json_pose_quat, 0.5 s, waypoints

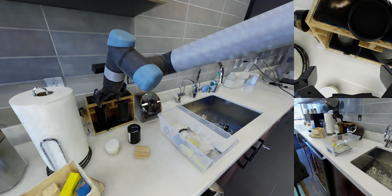R 696 345 389, 44 11 -89, 25 -97 0, 85. Camera 232 462 636, 73 -52 -45, -58 -82 2
{"arm": {"position": [0.696, 0.345, 0.389], "rotation": [0.029, -0.964, -0.124, -0.234], "gripper": 0.085}}

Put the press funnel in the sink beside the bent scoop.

{"arm": {"position": [0.749, 0.323, 0.434], "rotation": [0.032, -0.964, -0.126, -0.232]}}
